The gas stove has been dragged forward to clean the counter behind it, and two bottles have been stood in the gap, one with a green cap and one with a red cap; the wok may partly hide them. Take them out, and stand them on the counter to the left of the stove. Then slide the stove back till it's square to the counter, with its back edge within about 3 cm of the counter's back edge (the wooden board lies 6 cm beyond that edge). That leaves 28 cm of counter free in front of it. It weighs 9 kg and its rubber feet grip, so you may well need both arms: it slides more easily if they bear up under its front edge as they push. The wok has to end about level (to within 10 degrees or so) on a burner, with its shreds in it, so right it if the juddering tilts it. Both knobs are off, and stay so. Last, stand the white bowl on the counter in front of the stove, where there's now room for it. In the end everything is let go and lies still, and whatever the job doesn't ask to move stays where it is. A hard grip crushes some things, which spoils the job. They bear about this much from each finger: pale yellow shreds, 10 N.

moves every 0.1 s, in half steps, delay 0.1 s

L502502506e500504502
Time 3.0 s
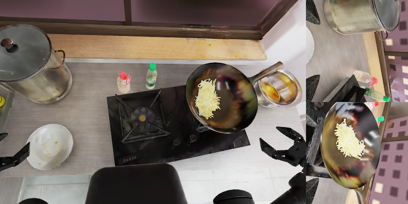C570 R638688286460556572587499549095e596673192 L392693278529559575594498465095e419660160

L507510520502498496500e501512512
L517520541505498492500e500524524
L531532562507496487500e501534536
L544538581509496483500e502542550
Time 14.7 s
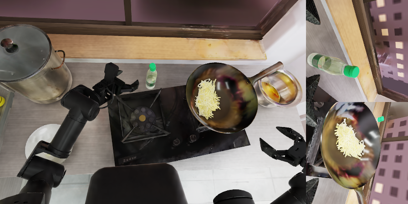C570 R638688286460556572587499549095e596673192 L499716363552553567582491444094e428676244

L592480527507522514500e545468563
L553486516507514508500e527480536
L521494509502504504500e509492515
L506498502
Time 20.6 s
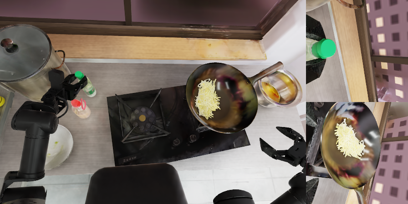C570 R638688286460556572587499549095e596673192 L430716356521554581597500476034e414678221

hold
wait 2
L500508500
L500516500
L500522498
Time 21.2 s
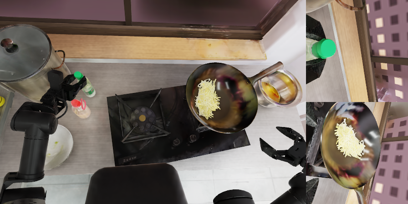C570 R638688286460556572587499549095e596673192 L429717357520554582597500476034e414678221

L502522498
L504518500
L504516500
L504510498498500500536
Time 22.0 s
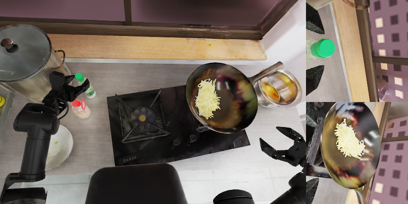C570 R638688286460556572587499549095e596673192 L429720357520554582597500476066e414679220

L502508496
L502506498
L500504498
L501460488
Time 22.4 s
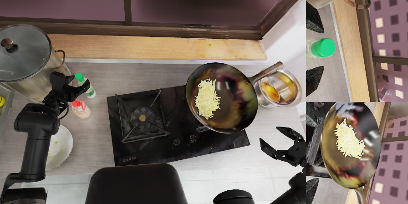C570 R638688286460556572587499549095e596673192 L430721357520554582597500476068e414678220

L500416478
L494400470507506510511
L489416459511512517511
L494442442514516521509
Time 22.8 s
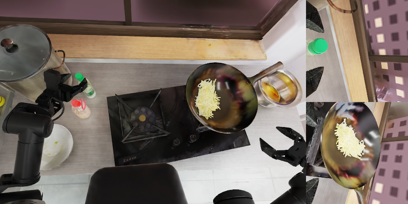C570 R638688286460556572587499549095e596673192 L430707351521554582596504473073e410677217

L493454436514518525500
L493462432514520527500
L491460432514520527500
L491464432514520527500
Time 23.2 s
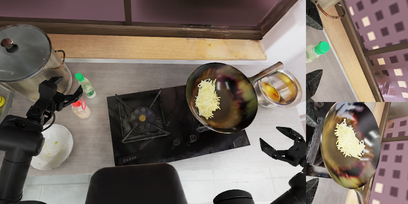C570 R638688286460556572587499549095e596673192 L428695338523548585589526462079e400669201

L493462432514520529500
L493464430514520529500
L495462430514520527500
L493466430512520527500
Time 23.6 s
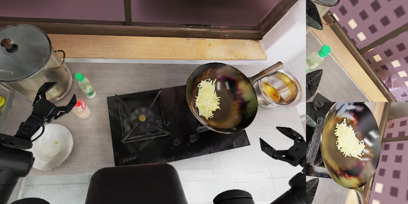C570 R638688286460556572587499549095e596673192 L427687327525543587577546455079e394660187

L493464430512520527500
L495482458505510516500
L495500482
hold
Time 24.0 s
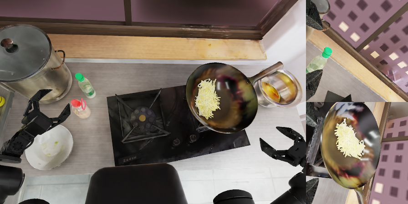C570 R638688286460556572587499549095e596673192 L426682317528541587565559451079e393652175

hold
L502496500
L502496500
hold
hold
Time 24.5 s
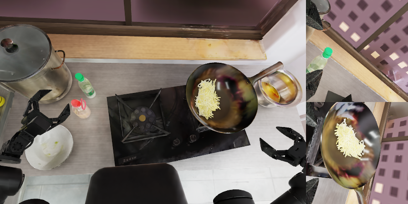C570 R638688286460556572587499549095e596673192 L426682317528541587565559451079e394652175

hold
L502506498e502500500
L507526491496502502500e504502496
L515554479490504505500e510506493
L526580466484504507500e513508489
L537598453480504507500e519510487
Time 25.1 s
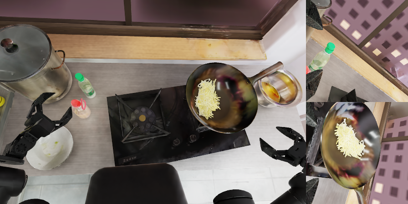C570 R638688286460556572587499549095e596673192 L428688314528545585562559448079e395652174

L550612440479508510500e523512482
L561616429477510510500e527512480
L570622417475512510500e528512478
L580618406475514510500e532510476
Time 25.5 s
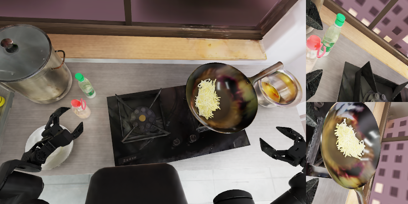C570 R638688286460556572587499549095e596673192 L437710302528559576553556437079e399655171

L587612398475514510500e534510473
L594598391477516510500e536508471
L600584389479518510500e536506471
L602570390480518507500e536504473
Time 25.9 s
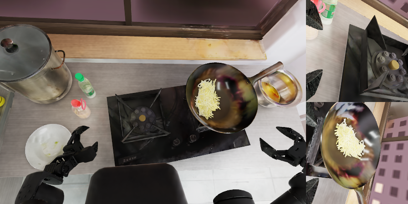C570 R638688286460556572587499549095e596673192 L453730283529572563541550423079e406657166

L603554394482518505500e536504473
L599538401486518505500e534500475
L592524411488516505500e530500478
L584514420490514503500e529498480
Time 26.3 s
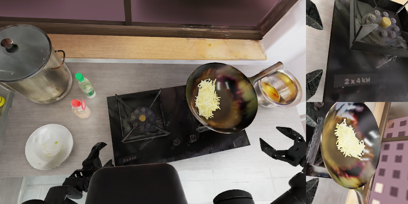C570 R638688286460556572587499549095e596673192 L472739263531580551527544415079e413657161

L576504434494512500500e525498482
L560502446494510500500e519498487
L543500459496508500500e515498491
L526498476e510498493
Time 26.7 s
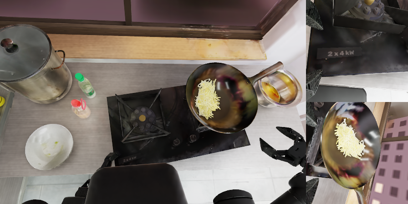C570 R638688286460556572587499549095e596673192 L485740252534582546520541411079e417657157

L511500487e504500498
L504502496
hold
hold
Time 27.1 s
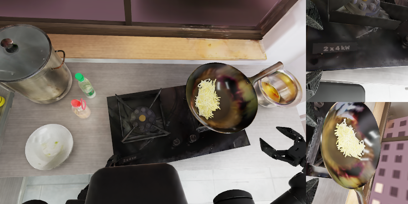C570 R638688286460556572587499549095e596673192 L487740250535582545519541411079e418656157

hold
R504506502500500496500e502500500
R518520503495500486500e504496496
R536540503490500475500e510492493
R550554504487500463500e515488489
R560566504485496453500e517484487
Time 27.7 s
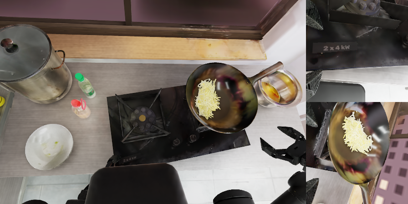C570 R644694287469564570587489549095e597672191 L487740250535583545519541411079e418656157

R562572504482490445500e521480484
R562574504480484441500e525478484
R552574502480474439500e527476484
R538574503482464439500e527474484
